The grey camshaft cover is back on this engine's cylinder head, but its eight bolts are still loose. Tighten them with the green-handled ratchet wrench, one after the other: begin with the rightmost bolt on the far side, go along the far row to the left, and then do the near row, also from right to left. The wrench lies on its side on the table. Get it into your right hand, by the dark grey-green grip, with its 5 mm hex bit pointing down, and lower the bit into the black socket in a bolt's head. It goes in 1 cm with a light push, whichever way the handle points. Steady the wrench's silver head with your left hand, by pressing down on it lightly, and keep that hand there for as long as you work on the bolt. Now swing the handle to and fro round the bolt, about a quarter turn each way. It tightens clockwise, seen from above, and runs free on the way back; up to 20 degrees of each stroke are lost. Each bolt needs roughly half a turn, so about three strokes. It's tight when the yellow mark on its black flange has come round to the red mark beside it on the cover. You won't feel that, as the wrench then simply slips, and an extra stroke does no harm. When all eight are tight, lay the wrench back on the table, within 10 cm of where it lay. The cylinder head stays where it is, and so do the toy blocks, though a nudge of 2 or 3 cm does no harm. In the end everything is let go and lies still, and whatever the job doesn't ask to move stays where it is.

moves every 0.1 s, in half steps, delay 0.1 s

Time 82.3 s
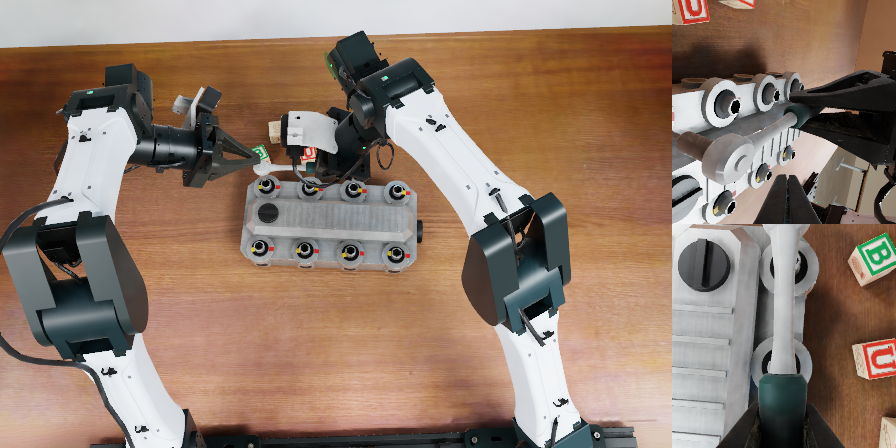C569 R490695345451587496499504600019 L469683345586550512549413509000

R503520500 L502540504
R503524500495500496490 L503546505
R503528500494500495490 L502544504
R503528500494500495490 L503542502492500501500
R503528500495500496490 L503538502492500501500
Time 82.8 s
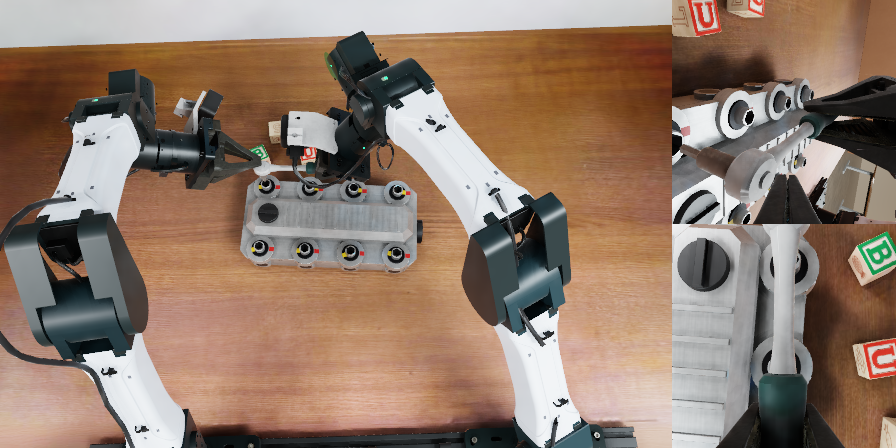C569 R490695345451587496499504600019 L469687346586550513550413506000

R502526501495500496490 L504536501490500500500
R502528501495500496490 L504534501490500500500
R502526501495500496490 L504532501490500500500
R502526501495500496490 L504532501490500500500
R502526501495500496490 L504532501490500500500
R502526501495500496490 L504528501491500498500
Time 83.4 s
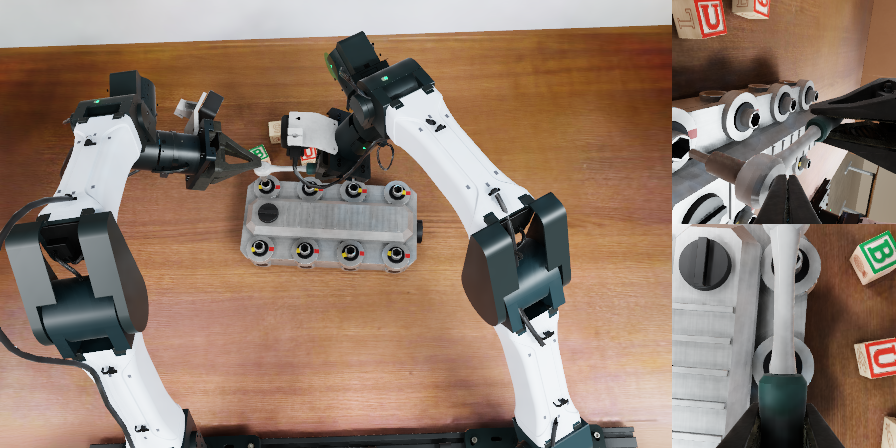C569 R491695345452587496499504600019 L469689346585550513550414507000

R502522501 L506518499493500499500
R502512501 L504508498
hold
hold
hold
